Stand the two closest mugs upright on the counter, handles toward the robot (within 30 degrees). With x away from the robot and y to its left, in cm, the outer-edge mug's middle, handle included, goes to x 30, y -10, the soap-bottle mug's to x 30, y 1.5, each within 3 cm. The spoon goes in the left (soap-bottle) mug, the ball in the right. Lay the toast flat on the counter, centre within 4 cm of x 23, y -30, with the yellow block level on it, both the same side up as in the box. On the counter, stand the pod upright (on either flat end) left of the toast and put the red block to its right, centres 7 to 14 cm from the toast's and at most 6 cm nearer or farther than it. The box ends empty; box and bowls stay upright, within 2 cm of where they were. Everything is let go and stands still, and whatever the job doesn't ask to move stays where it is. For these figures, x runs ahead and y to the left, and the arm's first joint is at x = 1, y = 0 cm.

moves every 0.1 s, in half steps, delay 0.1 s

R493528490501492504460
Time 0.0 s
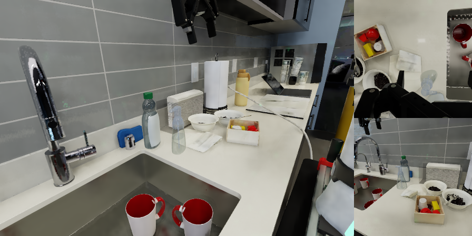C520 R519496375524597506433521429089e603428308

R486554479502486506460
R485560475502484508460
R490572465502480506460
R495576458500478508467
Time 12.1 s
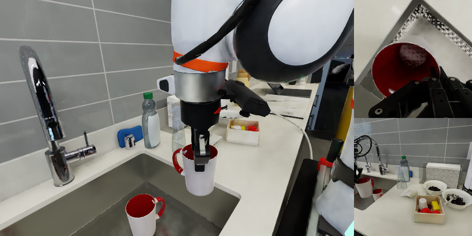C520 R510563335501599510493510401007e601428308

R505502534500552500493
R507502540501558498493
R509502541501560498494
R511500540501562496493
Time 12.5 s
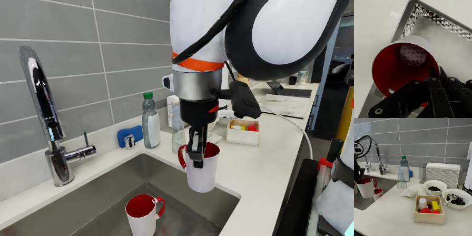C520 R510563339502600510469510405007e599428308

R514500542501562496493
R516498543499562496493
R516498543499562496493
R518498543499562496493
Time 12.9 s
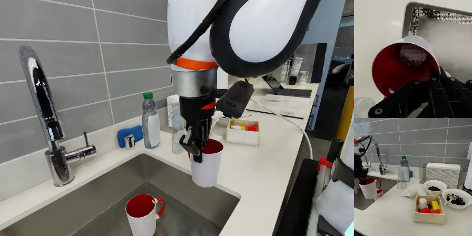C520 R511563346504600508443509418007e597427308

R519500545501562496493
R521500544501562496493
R522500544500562494493
R523500546498562494494
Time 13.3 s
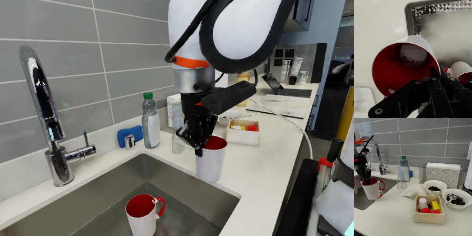C520 R513563352506600507422509438007e594427309

R525500545498562494493
R525500547498562494494
R527500546498562494493
R529500546499562496493
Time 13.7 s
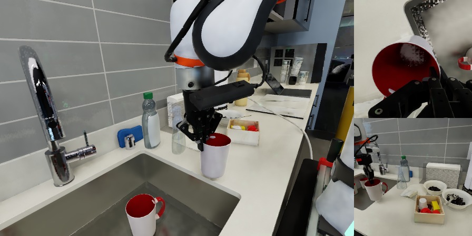C520 R516563359508600505408509463007e592427310

R532500547499562496493
R534498547497562497493
R536498546496564495494
R538498548496564495493
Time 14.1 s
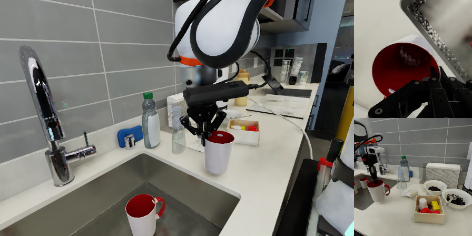C520 R519563366508600502401508491007e591427311

R538498548496564495493
R540500547496562495494
R541500545495562495494
R541500545495562497493
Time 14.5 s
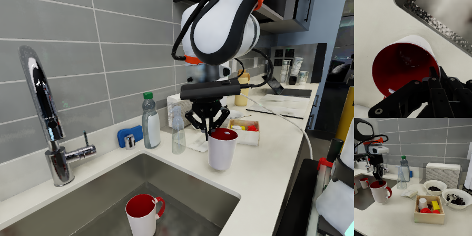C520 R523563373509600500402508520007e590427313

R543500542495564497494
R545500542497564497493
R547500541496564495493
R548498539495562495494
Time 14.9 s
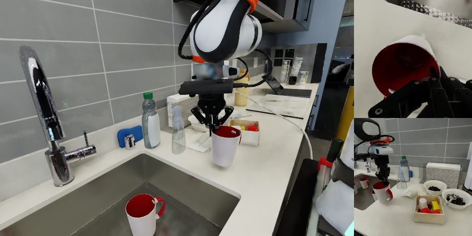C520 R528563379507600497412508548007e589427314

R548498539495562495493
R549498536495564497493
R549500536495564497493
R551500534495564497493
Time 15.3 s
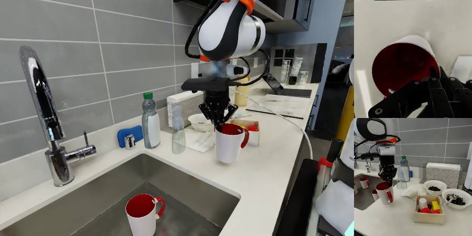C520 R534563386506600495430508571007e589427316

R552500531495562497494
R554500529493562498494
R553500527493562498493
R555500526493564498493
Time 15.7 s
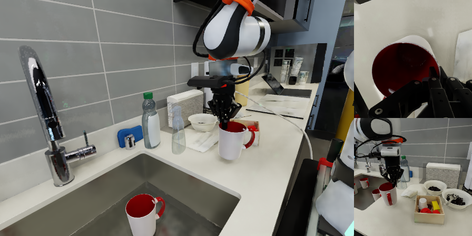C520 R540563391503600493453508588007e589427317

R554500524495564497493
R554502522495564497493
R553502520495564497493
R553502520496562499493
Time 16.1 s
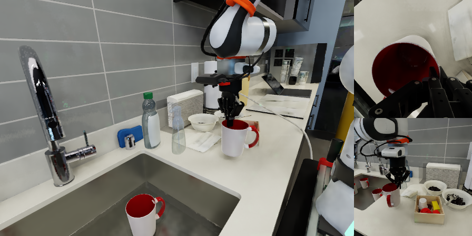C520 R546563396501600492481508598007e589427318

R554502522496562499493
R554508522498564501493
R552512523498562501493
R542514515500546500493
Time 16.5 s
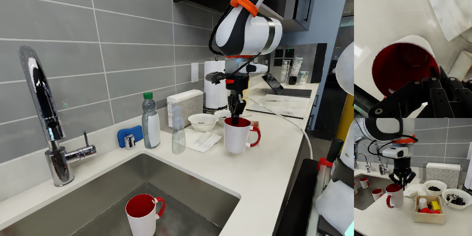C520 R552563401498600492509508599007e589427319

R533524505498534499494
R526530495498526499494
R523534492498522499493
R521532492498518499493
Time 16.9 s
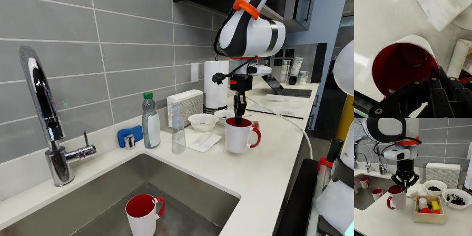C520 R555565402497600492522509597007e589427321

R521530492498516499493
R521528492498516499493
R521528492498516499493
R521526492498514499493
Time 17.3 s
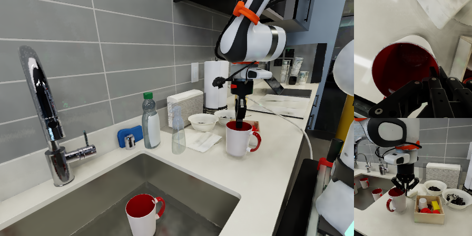C520 R556568401497600491526510596007e588427323

R519520493498512499493
R517514493498510501493
R515510496500508500493
R515506496500508500493
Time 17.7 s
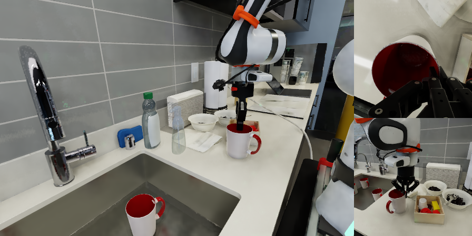C520 R556570401497599490528511595007e588427325

R515506496500506500493
R515506494499506498494
R513506494
R511504495
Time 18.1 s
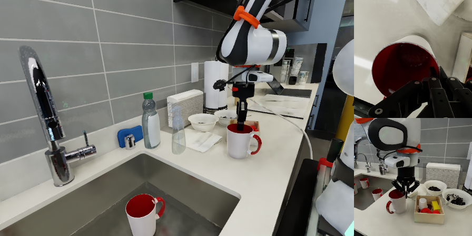C520 R557570401496599490530511595007e588427325

R509504493
R509504493
R507504494
R507504494
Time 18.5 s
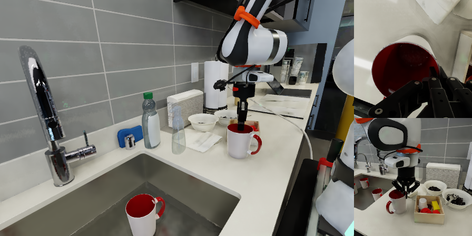C520 R558570401496599490531510594007e588427325

R505504495
R505504495
R505504495
R503504495
R505504495498500499525
R504504493498500499526
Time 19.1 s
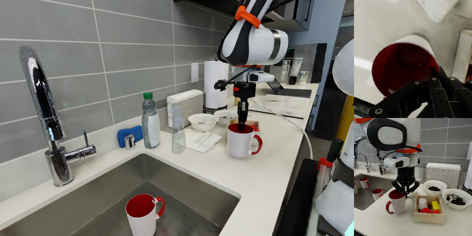C520 R558570401497599490531510594008e588427324

R503468489496498499524
R499430490496498499514
R471404477498484501505
R444390462500470500500
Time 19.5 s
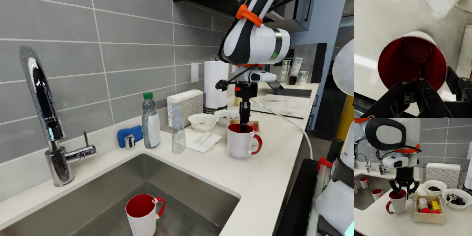C520 R559567398497599488531512594033e589427320

R419418454504458501500
R405452448505452503500
R412478454505458503500
R419500446501458502500
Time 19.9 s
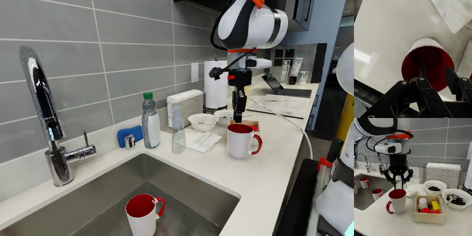C520 R548558393500600492513508599033e591427310

R421512445499458502500
R421514447497460505500
R413518447497458505500
R408520446497456505500
